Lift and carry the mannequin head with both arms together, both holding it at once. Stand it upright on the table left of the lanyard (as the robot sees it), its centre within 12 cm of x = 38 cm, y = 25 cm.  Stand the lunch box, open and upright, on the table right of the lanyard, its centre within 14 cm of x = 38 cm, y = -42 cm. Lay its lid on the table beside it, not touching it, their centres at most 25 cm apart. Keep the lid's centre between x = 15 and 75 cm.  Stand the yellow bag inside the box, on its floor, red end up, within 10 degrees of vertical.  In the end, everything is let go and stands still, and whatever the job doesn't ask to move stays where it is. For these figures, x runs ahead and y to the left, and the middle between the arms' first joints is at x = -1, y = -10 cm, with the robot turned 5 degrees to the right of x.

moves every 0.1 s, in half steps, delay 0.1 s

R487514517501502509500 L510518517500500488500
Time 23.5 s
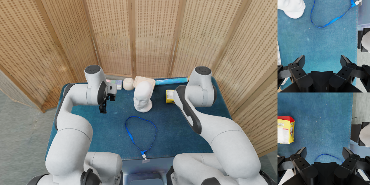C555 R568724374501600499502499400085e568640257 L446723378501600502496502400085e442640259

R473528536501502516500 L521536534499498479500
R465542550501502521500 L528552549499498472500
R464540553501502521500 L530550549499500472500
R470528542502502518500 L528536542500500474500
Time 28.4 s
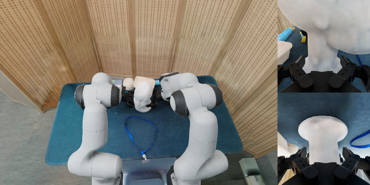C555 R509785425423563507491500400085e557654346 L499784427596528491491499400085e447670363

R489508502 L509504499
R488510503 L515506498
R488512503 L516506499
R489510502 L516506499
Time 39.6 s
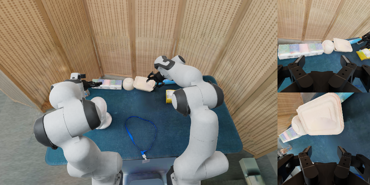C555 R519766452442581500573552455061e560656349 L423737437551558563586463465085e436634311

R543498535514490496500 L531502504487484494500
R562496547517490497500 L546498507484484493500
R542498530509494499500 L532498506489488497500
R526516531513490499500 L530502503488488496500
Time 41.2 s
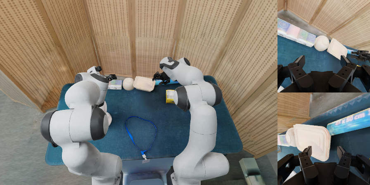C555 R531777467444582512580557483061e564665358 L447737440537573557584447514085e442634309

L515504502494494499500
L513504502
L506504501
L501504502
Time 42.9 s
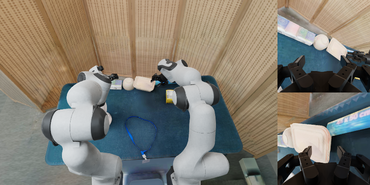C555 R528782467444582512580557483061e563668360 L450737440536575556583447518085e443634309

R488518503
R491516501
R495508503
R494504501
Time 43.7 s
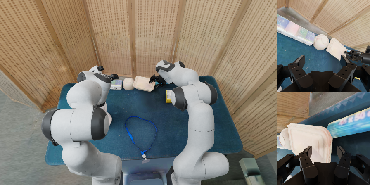C555 R525787468444582512580558483061e562671362 L450737440536575556583447518085e443634309

R498502501499500498460
R500498500499500498460
R502500499499500498460
R501500497500500500460
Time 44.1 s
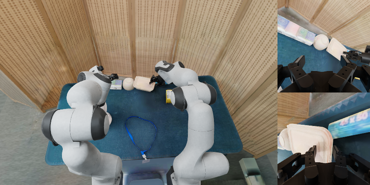C555 R524787468444582512580558483037e562672362 L450737440536575556583447518085e443634309

R504508495499500498466
R504508495499500498467
R504508495501500497467
R504508495
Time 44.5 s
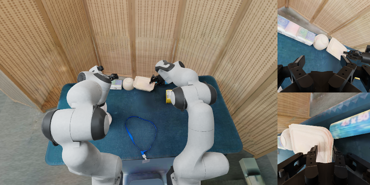C555 R524786469443581512579558483033e562672362 L450737440536575556583447518085e443634309

R504508495
R504508495
R504508495
R504508495
R504508495
R504508495
R504508495
R504508495
R504508495
R504508495
R504508495
R504508495
R504508495
R504508495
R504508495
R504508495
R510504494501500513490
R515502493504500530490
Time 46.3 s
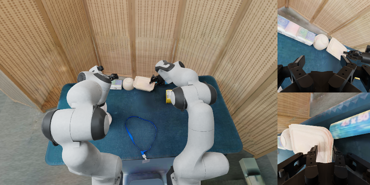C555 R524786469442581513579559483033e564672362 L450737440536575556583447518085e443634309

R521498492509500541490
R520496495510500539472
R510492496509500537475
R506486499509500537478
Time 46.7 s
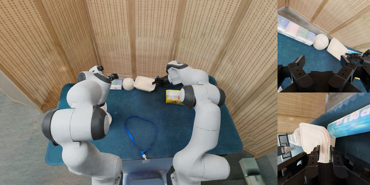C555 R527786467423561517560579486021e575675363 L450737440536575556583447518085e443634309

R509472499510500539480
R509458499510500539482
R511438491508500535484
R516430481507500531487
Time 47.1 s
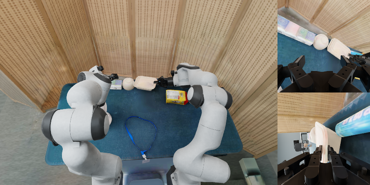C555 R529779467409536520535593492011e585678363 L450737440536575556583447518085e443634309

R523426465506500525490
R527424455506500522491
R530440449505500516491
R531458443502500511491
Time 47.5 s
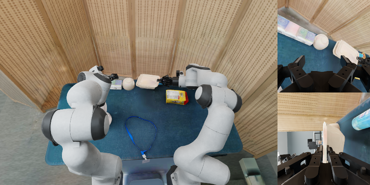C555 R534765460404519521518598496009e592673358 L450737440536575556583447518085e443634309

R525476452501500506491
R526482451
R530490446
R531494443
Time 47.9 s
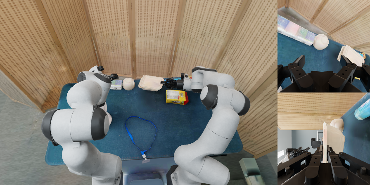C555 R540761450403515521514599496009e596666352 L450737440536575556583447518085e443634309

R535492443
R533494442
R531494443501498502491
R533494442
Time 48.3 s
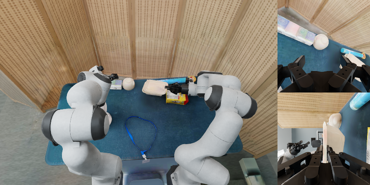C555 R548761438403514521514599497009e598661347 L450737440536575556583447518085e443634309

R535494443
R532494445
R532492445
R533496442
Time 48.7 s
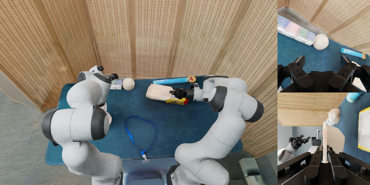C555 R555760427403514521513599497009e599657342 L450737440536575556583447518085e443634309

R532496445
R534492444
R533492442500498500491
R529494444
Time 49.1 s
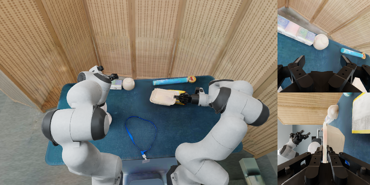C555 R562760416403514521514599497009e601654337 L450737440536575556583447518085e443634309

R534494444
R534496441
R532494445
R532496445
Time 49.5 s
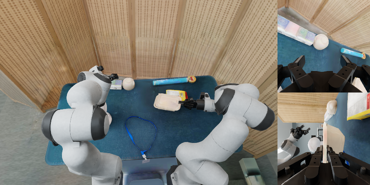C555 R569761405403514520514599497009e602652333 L450737440536575556583447518085e443634309

R533502442502498499491
R530502446
R524522462498498497491
R513544476499498494491
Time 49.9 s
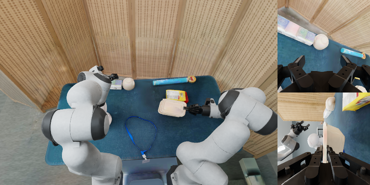C555 R576762394403515520514599497009e604651330 L450737440536575556583447518085e443634309

R503564489499498491491
R501562497499500494491
R502536503
R500524504501500497491
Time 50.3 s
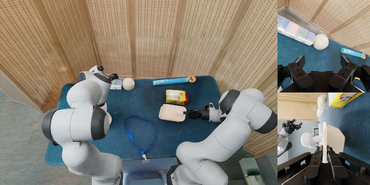C555 R577774392404520519519598496009e607655333 L450737440536575556583447518085e443634309

R503526501500500496491
R500522500
R498520501
R501524502
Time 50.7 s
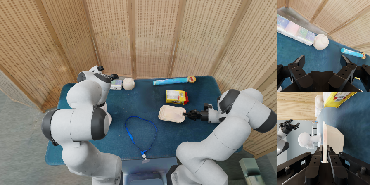C555 R577778392404521519520598495009e609657335 L450737440536575556583447518085e443634309

R500528500500500496491
R500520500
R498516501
R498520501
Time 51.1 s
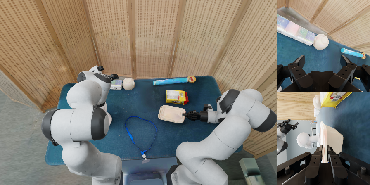C555 R577781392404521519521598496010e610659336 L450737440536575556583447518085e443634309

R500524500499500494490
R501526502
R501522502
R500516500498500497538
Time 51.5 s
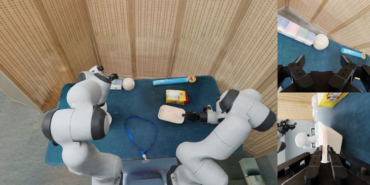C555 R577783392405523519522597496011e610660337 L450737440536575556583447518085e443634309

R500512500498500497538
R500508500500500496537
R498496501500498500528
R501496502500500500520
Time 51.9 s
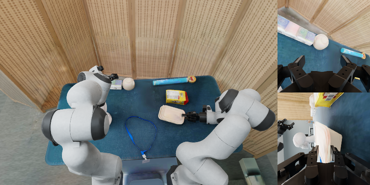C555 R577786392405524519524597495033e611661338 L450737440536575556583447518085e443634309

R500496500500500500512
hold
hold
hold
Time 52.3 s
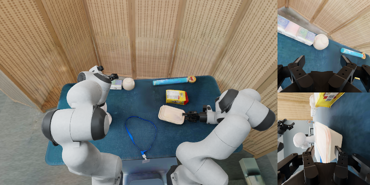C555 R577785392405524519524597495049e610661337 L450737440536575556583447518085e443634309

hold
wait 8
R511500495500506496480
R521498492498512492480
R515498491499508494460
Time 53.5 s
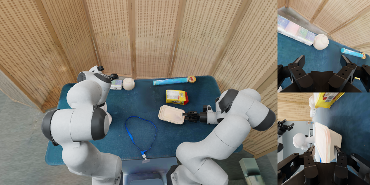C555 R578785392406526521526596494041e610660337 L450737440536575556583447518085e443634309

R502498496500502500463
R497504502501500502472
R499502503500500500481
R501500502500500500489
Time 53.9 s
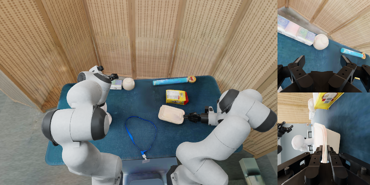C555 R579785391407528524527596493011e609658335 L450737440536575556583447518085e443634309

R501502502500500500490
R500502500500500500490
hold
hold
hold
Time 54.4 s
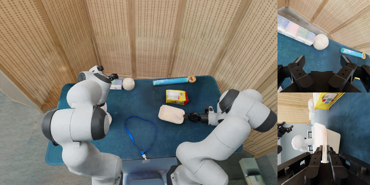C555 R579785391407528524527596493011e609658335 L450737440536575556583447518085e443634309

hold
R500478500503500512490
R502456499505500523490
R513434499507500526490
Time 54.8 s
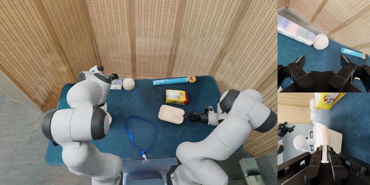C555 R579782391406522524522597494010e610658335 L450737440536575556583447518085e443634309

R523430495506500522491
R523424495505498520492
R524426493503498517493
R514458496502500508494
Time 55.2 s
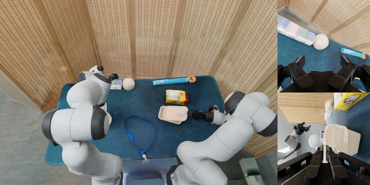C555 R583768390403506524506600498006e613658331 L450737440536575556583447518085e443634309

R503484498501500502494
R494502499
R496500500
hold
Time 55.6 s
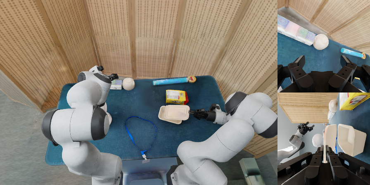C555 R584765389403504524504600498006e613657330 L450737440536575556583447518085e443634309

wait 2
R529498494
R559498485
R548498487
R545498486
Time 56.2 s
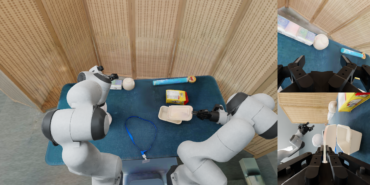C555 R591765388403504525504600499006e615658329 L450737440536575556583447518085e443634309

R545502486
R572500484
R554498485
R544500487
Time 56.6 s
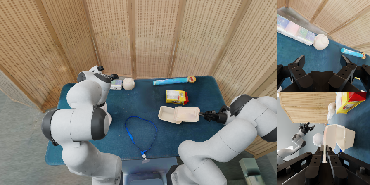C555 R603765385403504525504600499006e619661327 L450737440536575556583447518085e443634309

R548502487
R571500482
R553498484
R545504486
